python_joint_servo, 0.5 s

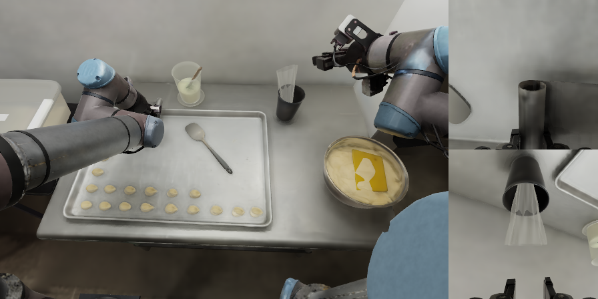R joints 67 -85 112 -155 -50 -37, 662 -252 319, 70 41 -59, -50 87 1, 30. L joints 77 -69 113 -154 -95 -11, 629 276 79, 33 -16 -93, 6 99 -14, 24. Camera 87 -8 752, 53 3 -85, 4 -100 -1
right.servo_j([1.173, -1.491, 1.956, -2.709, -0.874, -0.651])
right.gripper.move(0.030)
left.servo_j([1.342, -1.212, 1.980, -2.696, -1.650, -0.190])
left.gripper.move(0.024)

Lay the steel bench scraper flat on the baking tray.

left.servo_j([1.330, -1.212, 2.054, -2.773, -1.645, -0.203])
left.gripper.move(0.000)
